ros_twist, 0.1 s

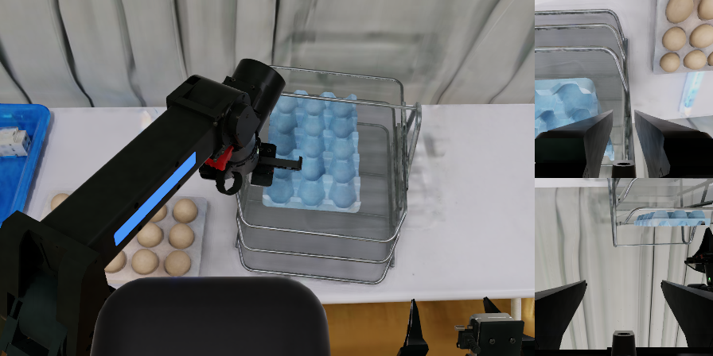R 250 -247 243, 99 2 -12, -2 100 1, 86. L 488 1 196, 38 -5 -92, 16 99 1, 25. Camera -7 -5 856, 59 -4 -80, -3 -100 3

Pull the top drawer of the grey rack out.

right_twist: {linear: {x: 0.000, y: 0.000, z: 0.000}, angular: {x: 0.00, y: 0.00, z: 0.00}}
right_gripper: {position: 0.086}
left_twist: {linear: {x: 0.001, y: -0.007, z: -0.071}, angular: {x: 0.00, y: 0.00, z: 0.00}}
left_gripper: {position: 0.024}
